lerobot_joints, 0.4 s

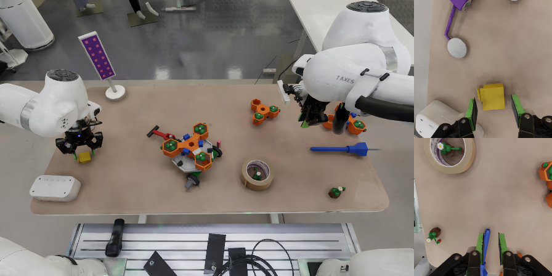R joints 1 -22 13 -135 4 114 -84, 421 -298 174, -1 0 -100, 99 11 -1, 25. L joints -20 -12 21 -148 25 127 -42, 390 466 30, -13 27 -95, 42 -86 -30, 54. Camera -10 -1 721, 56 2 -83, 0 -100 -2
{"right_j1.pos": 1.0, "right_j2.pos": -21.6, "right_j3.pos": 12.9, "right_j4.pos": -135.3, "right_j5.pos": 4.4, "right_j6.pos": 114.4, "right_j7.pos": -84.0, "right_grip.pos": 28, "left_j1.pos": -20.2, "left_j2.pos": -11.8, "left_j3.pos": 21.3, "left_j4.pos": -148.4, "left_j5.pos": 24.6, "left_j6.pos": 127.4, "left_j7.pos": -42.4, "left_grip.pos": 63}

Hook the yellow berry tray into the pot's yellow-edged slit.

{"right_j1.pos": 1.0, "right_j2.pos": -21.6, "right_j3.pos": 12.9, "right_j4.pos": -135.3, "right_j5.pos": 4.4, "right_j6.pos": 114.4, "right_j7.pos": -84.0, "right_grip.pos": 29, "left_j1.pos": -19.9, "left_j2.pos": -10.5, "left_j3.pos": 21.8, "left_j4.pos": -149.1, "left_j5.pos": 25.1, "left_j6.pos": 129.6, "left_j7.pos": -42.6, "left_grip.pos": 63}
